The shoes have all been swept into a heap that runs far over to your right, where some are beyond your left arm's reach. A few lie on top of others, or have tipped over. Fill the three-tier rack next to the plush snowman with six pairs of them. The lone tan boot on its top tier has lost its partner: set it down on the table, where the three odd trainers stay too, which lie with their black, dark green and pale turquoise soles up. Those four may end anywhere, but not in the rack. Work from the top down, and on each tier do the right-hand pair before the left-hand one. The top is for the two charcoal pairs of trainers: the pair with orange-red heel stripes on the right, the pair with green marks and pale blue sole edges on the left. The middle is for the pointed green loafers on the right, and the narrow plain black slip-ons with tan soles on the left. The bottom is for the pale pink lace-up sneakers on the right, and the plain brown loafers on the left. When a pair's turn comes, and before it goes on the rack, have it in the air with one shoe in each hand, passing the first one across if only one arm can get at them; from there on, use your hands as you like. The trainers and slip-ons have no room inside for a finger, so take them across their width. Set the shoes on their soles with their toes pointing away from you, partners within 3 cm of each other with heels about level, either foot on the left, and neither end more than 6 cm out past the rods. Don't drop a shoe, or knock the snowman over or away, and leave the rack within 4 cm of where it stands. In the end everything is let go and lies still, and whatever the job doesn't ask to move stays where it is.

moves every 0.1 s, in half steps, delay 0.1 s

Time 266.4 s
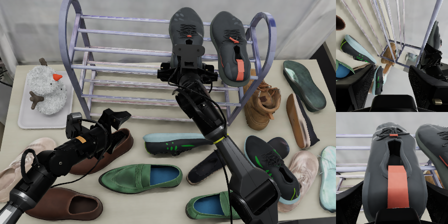C563 R528671378506557582600497495094 L484680330566546559522413544068

R517506494498504496507
R517506494496504497505
R519514493494506496500
R515522495492506497500
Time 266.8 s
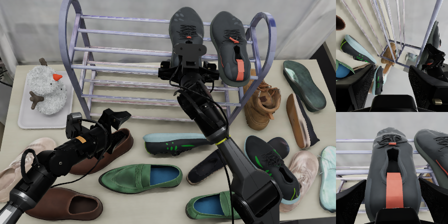C563 R528668378505554584600498495099 L484680330566546559522413544068

R513524495492506497500
R512510483492504497500
R508496476494504496500
R505488475
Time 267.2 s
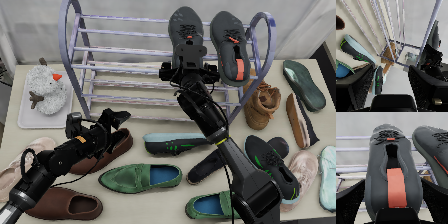C563 R530670376508556582600497493099 L484680330566546559522413544068

R497484477
R494480479
R490478480
R491476482
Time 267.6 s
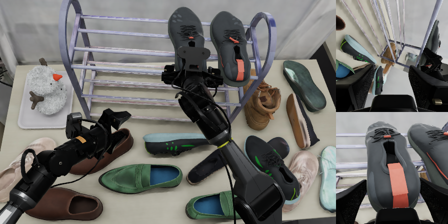C563 R531669373510558581599495491099 L484680330566546559522413544068

R489476483
R490476485
R489478488
R488480490
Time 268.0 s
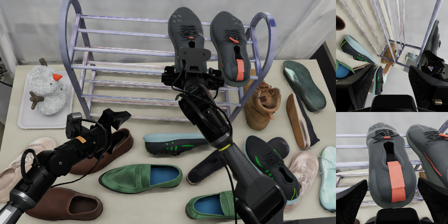C563 R531667371510558581599496490099 L484680330566546559522413544068

R490484494
R489486496
R489488496
R489488496
R489490496
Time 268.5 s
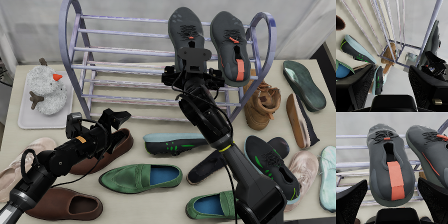C563 R531666370510558581599496491099 L484680330566546559522413544068

R492490497
R496494500
R497496499
hold
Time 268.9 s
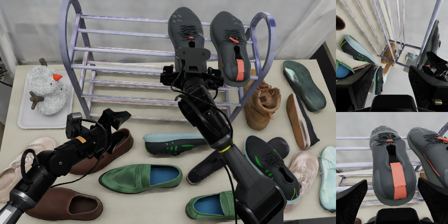C563 R530665370509557582600496492099 L484680330566546559522413544068

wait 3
R502504490496496502500
R501506479493492504500
R500510469487486505500
R495518464485484505500
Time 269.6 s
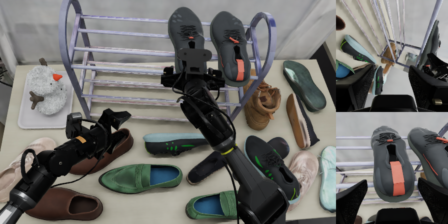C563 R529663367505558581600497496099 L484680330566546559522413544068

R500526464482484505500
R505532466481484503500
R510538466479484502500
R511542465479484502500
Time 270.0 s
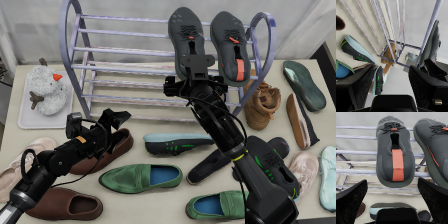C563 R530666360496565576600500505099 L484680330566546559522413544068

R526554462475484499500
R541566461471484497500
R531552473479490497500
R538552478480492497500
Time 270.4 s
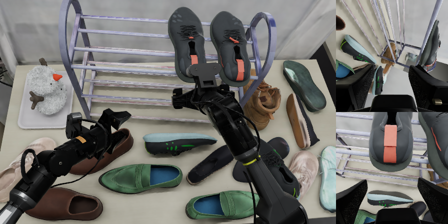C563 R535673354491574566599499514099 L484680330566546559522413544068

R550554479480492497500
R553554480480492497500
R559550484482494496500
R564548485484496495500
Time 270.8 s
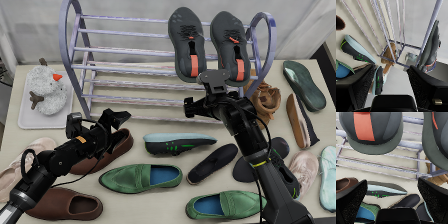C563 R544680351491580559598498517099 L484680330566546559522413544068

R563544488486496494500
R566542489487496493500
R571542489487496493500
R569540490489498492500
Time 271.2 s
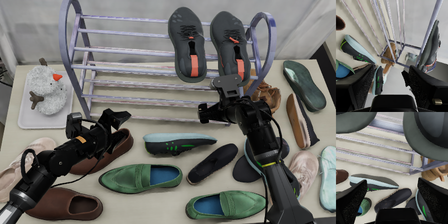C563 R556686349495584553598494519099 L484680330566546559522413544068

R571540489489498492500
R572540488489498492500
R564536490491498496500
R563538488491498496500
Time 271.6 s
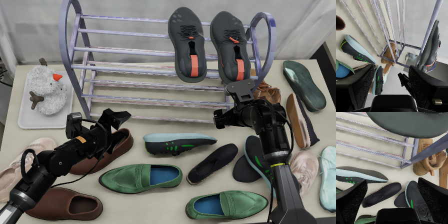C563 R569692346500588548597489521099 L484680330566546559522413544068

R567540486491498496500
R562538489493498495500
R563542486491498496500
R563544484489498496500
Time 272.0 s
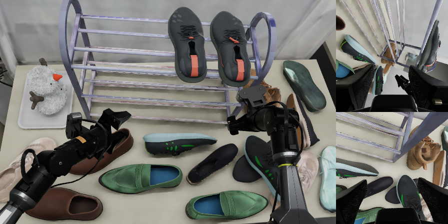C563 R580697344503590544596486523099 L484680330566546559522413544068

R564546481489498496500
R564548476490498498500
R564552472488498499500
R565554469487498500500
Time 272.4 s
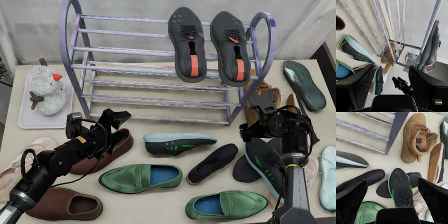C563 R592703339505592538595484525099 L484680330566546559522413544068

R546540479492498502500
R544544476490498503500
R547550469490498503500
R555558463488498504500
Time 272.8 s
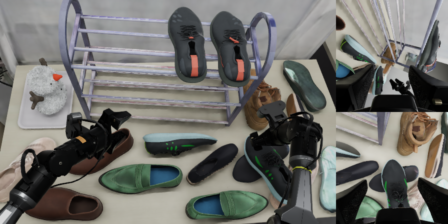C563 R601708334506594534595484528099 L484680330566546559522413544068

R540548473491498505500
R538546469489498505500
R539548462490500507500
R542552459490500507500
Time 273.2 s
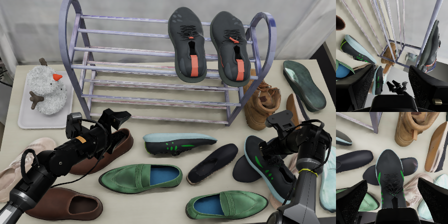C563 R609714327505596528594486530099 L484680330566546559522413544068

R535548462492500506500
R525540469495500507500
R520534474495500507500
R516532478495500507500
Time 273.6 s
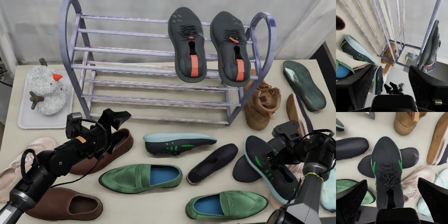C563 R614719321504597525594488532099 L484680330566546559522413544068

R511530481496502506500
R507528483497502508500
R506526486497502508500
R507524487497502508500
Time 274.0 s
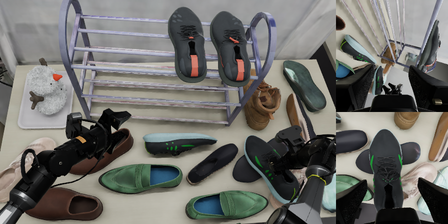C563 R616721318503597523594490533099 L484680330566546559522413544068

R505524488497502508500
R504524487498502505500
R502522490498502505500
R500518496498504505500
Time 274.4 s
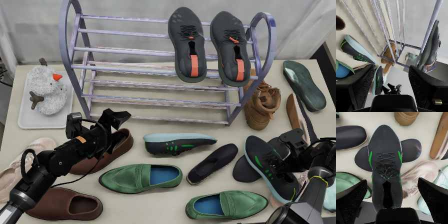C563 R618723316502597522594491534099 L484680330566546559522413544068

R497514499501504506500
R497514499501504506500
R497514499499504507500
R496514500498504505500
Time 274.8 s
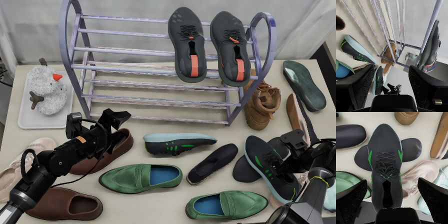C563 R618723316501597523594491534099 L484680330566546559522413544068

R497512499
R497508499
hold
hold
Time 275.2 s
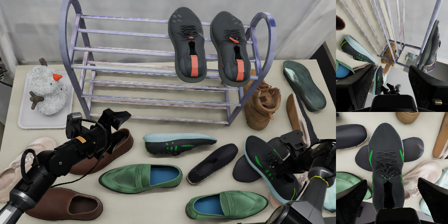C563 R617724316500598522594493533099 L484680330566546559522413544068

hold
hold
R499506498496500502500
R497512499492500506500
R496516497487500509500
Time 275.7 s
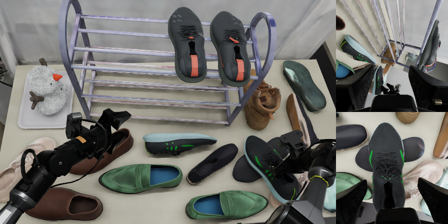C563 R617726316499598521594495532099 L484680330566546559522413544068

R494518496484500508500
R494516496484498508500
R496518496484498508500
R495528498487496505500
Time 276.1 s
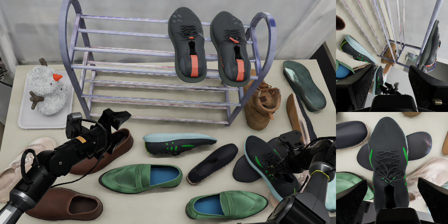C563 R617730315493599513595502530099 L484680330566546559522413544068

R496536500490496503500
R496542502494496501500
R496550500
R496548500
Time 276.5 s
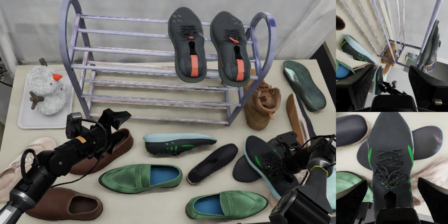C563 R616737315490599509595506530099 L484680330566546559522413544068

R496544502
R498526501
R498512501
R498502501499496498460
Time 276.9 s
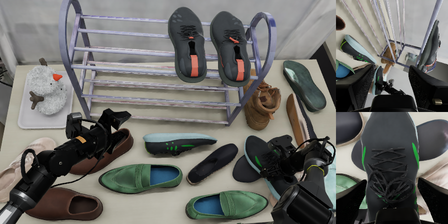C563 R616742315491599508595506530099 L484680330566546559522413544068

R498500501499496498460
R498500501499496498460
R498500501499496498460
R498500501500496500460
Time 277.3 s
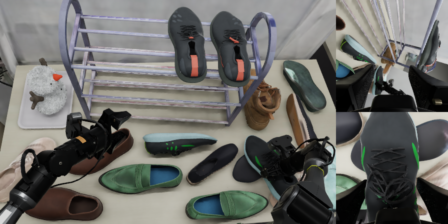C563 R616742315491599508595506530095 L484680330566546559522413544068

R498484501504496498490
R498468501504496496490
R500446500506498495490
R503428501510500493490
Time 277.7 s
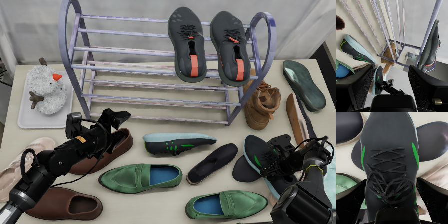C563 R615740315492599509595504532095 L484680330566546559522413544068

R504438503509502495490
R506440504511502495490
R506440504511502495490
R506440504510502493490
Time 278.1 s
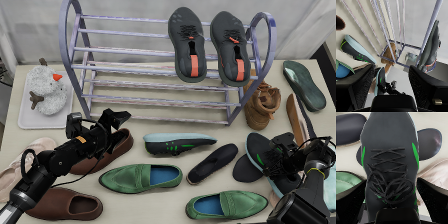C563 R615733315494599512594501533095 L484680330566546559522413544068

R507448505509502495490
R506454504507504496490
R506458504507504496490
R506458504507504496490
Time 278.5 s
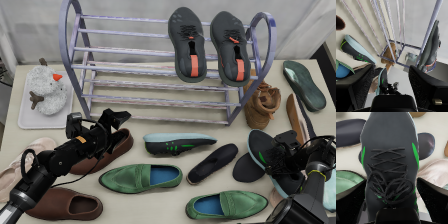C563 R615728315496599514594499534095 L484680330566546559522413544068

R508458503507504496490
R508458503507504496490
R508460503509504495490
R508462503507504496490
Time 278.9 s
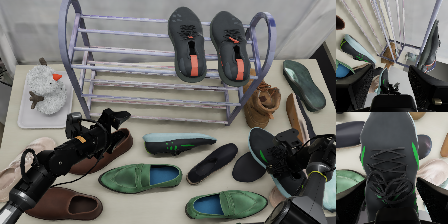C563 R615725316497599516594498534095 L484680330566546559522413544068

R508470503507504496490
R507474501505504497490
R507476501505504497490
R508478503505504497490
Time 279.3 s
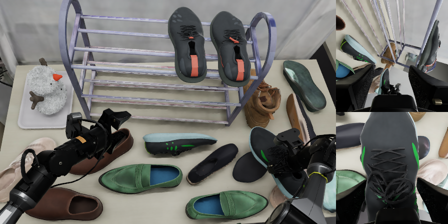C563 R615724316497599516594497534095 L484680330566546559522413544068

R508478503505504497490
R508478503505504497490
R507482501505504497490
R504488500
R501494502
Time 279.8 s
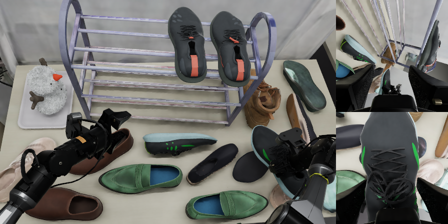C563 R616722316499598518594495533095 L484680330566546559522413544068

hold
hold
hold
hold
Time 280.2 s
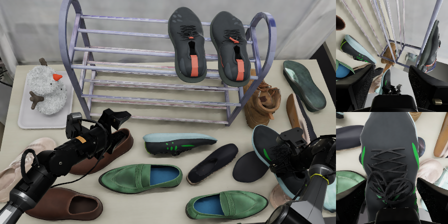C563 R616721316499598518594495533095 L484680330566546559522413544068

R488502504499506503490 L504500494503504505532
R476506505496514504490 L507502487507508510532
R457512508493524508490 L511504477513516521518
R444516508491530509490 L515506468516522528500
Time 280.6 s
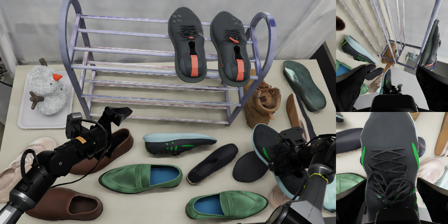C563 R613721317498598518597497525095 L485680329566547558526413541099

R435522504489536510490 L516508461519526533500
R428524499487542509490 L515508459521528537500
R427524497486544507490 L513506460523528537500
R428524494486546507490 L511508461523528537500
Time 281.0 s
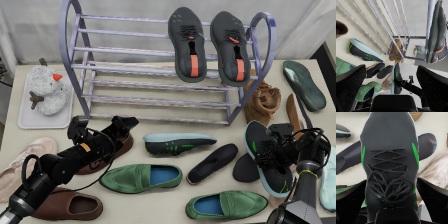C563 R601724319496599514600503503095 L487681323566553553547416526099

R429522493485546505490 L511506463525528537500
R430522491487546505490 L509506464525530537500
R428518491487546502490 L508508462525530537500
R428516491489546501490 L506508463525530537500
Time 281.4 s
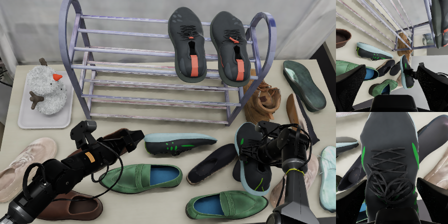C563 R588726320496600509597506476095 L488682317563559550565425507099

R428510494491546500490 L507508465525528537500
R427506497496546500490 L505510466525528537500
R423498499498544501490 L503510467525528537500
R420494502501542502490 L503510467527528536500
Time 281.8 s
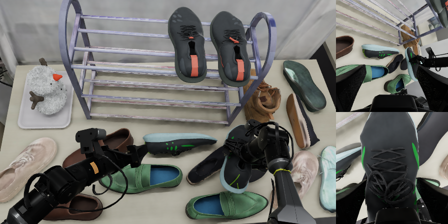C563 R575725321496600507587507452095 L489683311559564548578439486099

R448498499500528500490 L503508479520520526500
R450494503503526501490 L502508481519518524500
R442488509505524502490 L503510479521520528500
R452488511505520502490 L502508481516518523500
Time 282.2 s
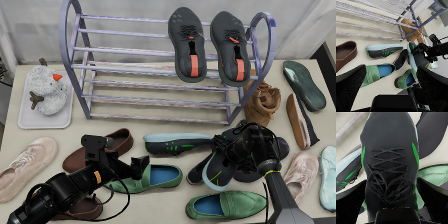C563 R564724321496600508577508437095 L490684307556567549583453470099

R446484514509520504490 L503508483517518525500
R437484516512520505490 L503508480520520526500
R443486516510516506490 L503506483518518522500
R437484518511516508490 L502506486520518521500
